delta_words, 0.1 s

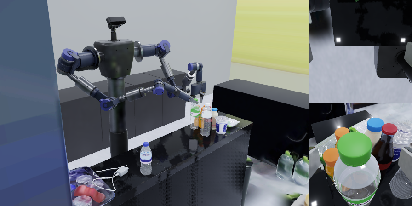R 282 651 1835, 83 50 25, 29 1 -96, 74. L 354 767 2107, 0 100 3, -74 1 -67, 90. Camera 875, 0 34 94, 100 0 0

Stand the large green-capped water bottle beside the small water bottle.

R right 2 down 12 away 3 tipaway 0 close 1 L close 1
